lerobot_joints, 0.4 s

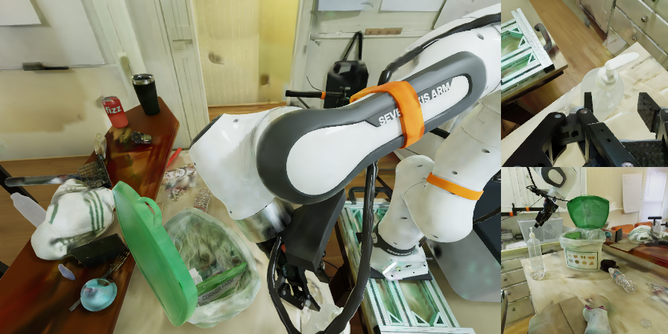R joints -7 -7 24 -116 31 81 44, 338 255 281, -55 33 -77, 51 86 0, 50. Camera 455 408 727, 2 -73 -68, -100 -3 0
{"j1.pos": -7.0, "j2.pos": -7.0, "j3.pos": 24.2, "j4.pos": -116.3, "j5.pos": 30.8, "j6.pos": 81.5, "j7.pos": 43.5, "grip.pos": 57}

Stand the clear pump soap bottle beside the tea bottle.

{"j1.pos": -6.6, "j2.pos": -8.0, "j3.pos": 25.4, "j4.pos": -119.8, "j5.pos": 31.8, "j6.pos": 84.2, "j7.pos": 42.8, "grip.pos": 57}
